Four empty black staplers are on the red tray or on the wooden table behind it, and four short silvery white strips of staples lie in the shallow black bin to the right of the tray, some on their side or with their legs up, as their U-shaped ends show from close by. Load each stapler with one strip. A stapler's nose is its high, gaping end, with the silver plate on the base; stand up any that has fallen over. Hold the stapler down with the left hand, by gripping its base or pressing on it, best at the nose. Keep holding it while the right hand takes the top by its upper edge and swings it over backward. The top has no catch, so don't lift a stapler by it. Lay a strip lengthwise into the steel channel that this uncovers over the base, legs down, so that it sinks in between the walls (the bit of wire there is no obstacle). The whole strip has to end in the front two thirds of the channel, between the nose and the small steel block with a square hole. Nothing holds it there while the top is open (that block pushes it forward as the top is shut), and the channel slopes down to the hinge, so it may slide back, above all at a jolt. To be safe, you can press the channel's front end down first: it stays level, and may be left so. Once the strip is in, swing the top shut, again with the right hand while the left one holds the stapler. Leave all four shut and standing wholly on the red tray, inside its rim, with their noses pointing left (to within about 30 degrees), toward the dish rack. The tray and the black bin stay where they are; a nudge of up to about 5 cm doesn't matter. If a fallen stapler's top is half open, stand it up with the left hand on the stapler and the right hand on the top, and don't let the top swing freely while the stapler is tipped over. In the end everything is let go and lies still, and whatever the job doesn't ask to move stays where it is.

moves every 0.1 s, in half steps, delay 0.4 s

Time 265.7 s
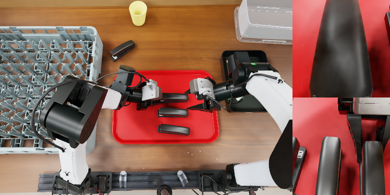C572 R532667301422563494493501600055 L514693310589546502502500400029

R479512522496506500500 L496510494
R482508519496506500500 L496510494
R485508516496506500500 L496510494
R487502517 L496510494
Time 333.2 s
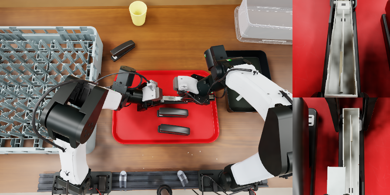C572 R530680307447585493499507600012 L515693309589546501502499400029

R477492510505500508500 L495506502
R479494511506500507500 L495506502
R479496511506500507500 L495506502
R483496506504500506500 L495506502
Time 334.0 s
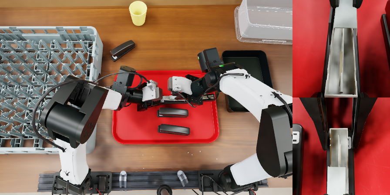C572 R526682309445584499501502600012 L515693309589546501502499400029

R489488502 L495506502
R489490502 L495506502
R492490503 L495506502
R494492504 L495506502
R498492506 L495506502
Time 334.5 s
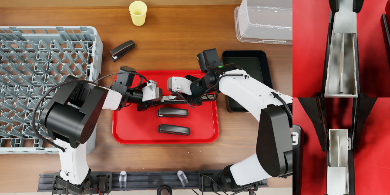C572 R526683308445583498501503600012 L515693309589546501502499400029

R498492506 L495506502
R498494506 L495506502
R500494506 L495506502
R500494506 L495506502
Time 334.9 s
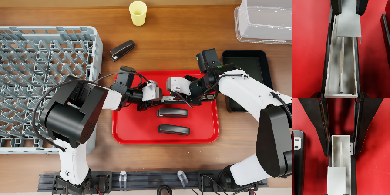C572 R525682308444583498501503600012 L515693309589546501502499400029

R500494506 L495506502
R500494506 L495506502
R500494506 L495506502
R499496504 L495506502
L495506502
L495506502
L495506502
R496502500500496500500 L495506502
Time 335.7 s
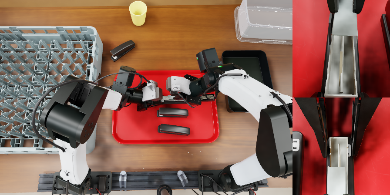C572 R525682309444583499500502600012 L515693309589546501502499400029

R490506503 L495506502
R490508503500494500500 L495506502
R494514498 L495506502
R497518497 L495506502
R500520496 L495506502
R500522496 L495506502
R500524494 L495506502
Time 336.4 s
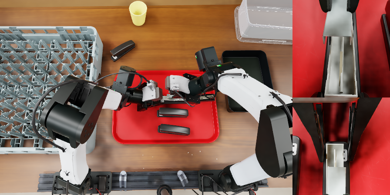C572 R523681310443582499499501600012 L515693309589546501502499400029

R501526492494496498500 L495506502
R502526490494496498500 L495506502
R501528492 L495506502
R501524492 L495506502
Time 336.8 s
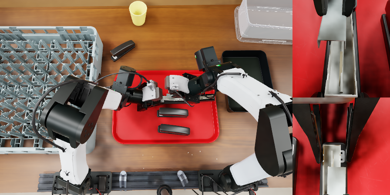C572 R523681310443582500499500600012 L515693309589546501502499400029

R502522490 L495506502
R502520490 L495506502
R502520490 L495506502
R502520490 L495506502
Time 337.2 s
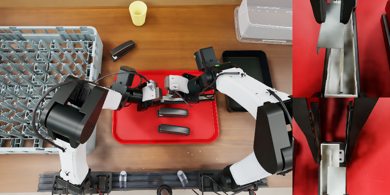C572 R523683310443582499499500600012 L515693309589546501502499400029

R502516490 L495506502
R502510490 L495506502
R501506492 L495506502
R501506492 L495506502
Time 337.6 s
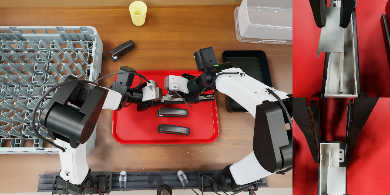C572 R523684310443582498498501600012 L515693309589546501502499400029

R501506492 L495506502
R502506494 L495506502
R502504494 L495506502
R501504496 L495506502
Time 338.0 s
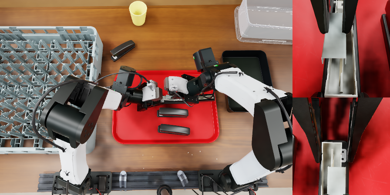C572 R523684310444583497497501600012 L515693309589546501502499400029

R501502498 L495506502
L495506502
L495506502
R502492501 L495506502
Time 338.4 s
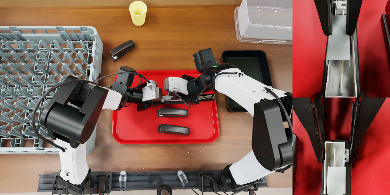C572 R523685309444582497497502600012 L515693309589546501502499400029

R502486501 L495506502
R500482500 L495506502
R499478504 L495506502
R499480504 L495506502
R499482504 L495506502
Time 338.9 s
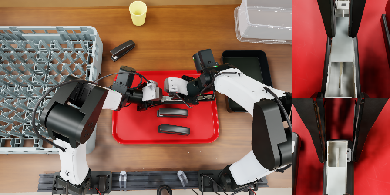C572 R523685309444583496497503600012 L515693309589546501502499400029

R499484504 L495506502
R499488504 L495506502
R499490504 L495506502
R499492504 L495506502
R499496502 L495506502
R499498502 L495506502
R500498500 L495506502
L495506502
L495506502
L495506502
L495506502
L495506502
L495506502
L495506502
L495506502
L495506502
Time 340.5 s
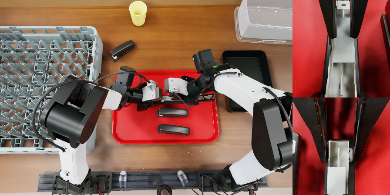C572 R523685309444583496497502600012 L515693309589546501502499400029

L495506502
L495506502
L495506502
R502492501 L495506502
R502484501 L495506502
R500480504 L495506502
R500480506 L495506502
R498484512 L495506502
R499488515 L495506502
R498490516 L495506502
R498494516 L495506502
R499496515 L495506502
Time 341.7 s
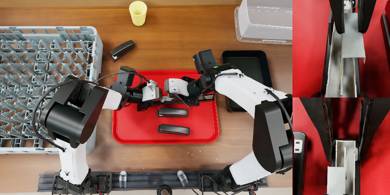C572 R523684307444583495497504600012 L515693309589546501502499400029

R499500513 L495506502
R498502512 L495506502
R498506510 L495506502
R499506508 L495506502
R500506506 L495506502
R502504507 L495506502
R502504507 L495506502
R502504507 L495506502
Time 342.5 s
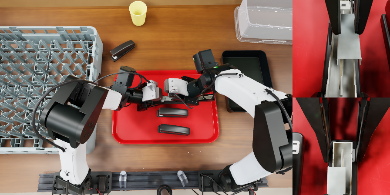C572 R523685308444583496497503600012 L515693309589546501502499400029

R500504506 L495506502
R500504506 L495506502
R500504504 L495506502
R500502504 L495506502
R500500504 L495506502
R500500504 L495506502
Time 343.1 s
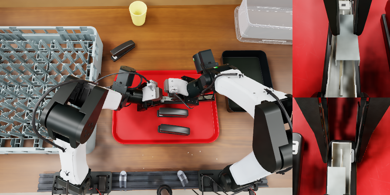C572 R523685308444583496497502600012 L515693309589546501502499400029

R500500504 L495506502
R500498504 L495506502
R500498504 L495506502
R499496504 L495506502
R499498504 L495506502
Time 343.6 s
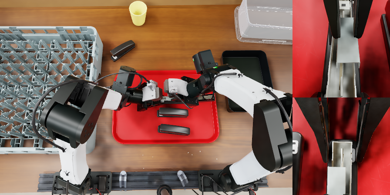C572 R523685308444583496497503600012 L515693309589546501502499400029

R499490504 L495506502
R499482504 L495506502
R500482504 L495506502
R500482504 L495506502
R501486503 L495506502
R499492502 L495506502
R500496500 L495506502
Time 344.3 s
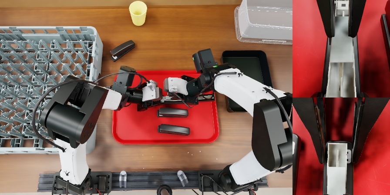C572 R523684309444583496497502600012 L515693309589546501502499400029

R500498500 L495506502
R501502498 L495506502
R501504496 L495506502
R501508496 L495506502
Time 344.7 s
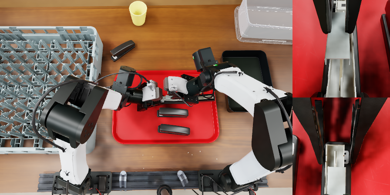C572 R523684310444583496497502600012 L515693309589546501502499400029

R501510496 L495506502
R502510494 L495506502
R503508493 L495506502
R501506492 L495506502
R501506492 L495506502
R503506493 L495506502
R504506491 L495506502
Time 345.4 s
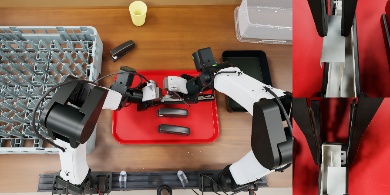C572 R523685310444583497497502600012 L515693309589546501502499400029

R502506490 L495506502
R502506490 L495506502
R502502494 L495506502
L495506502
L495506502
